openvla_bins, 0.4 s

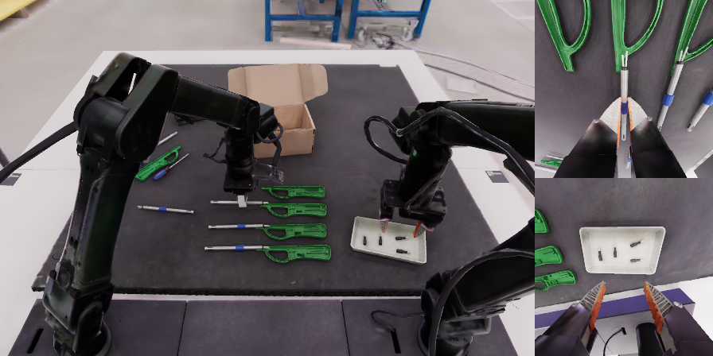R 258 94 663, 1 73 68, 97 15 -18, 55. L -58 50 811, 0 73 68, -4 68 -73, 9. Camera 623, -1 -73 -69

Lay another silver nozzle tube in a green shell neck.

128 128 128 128 128 128 157 133 129 133 128 128 128 0
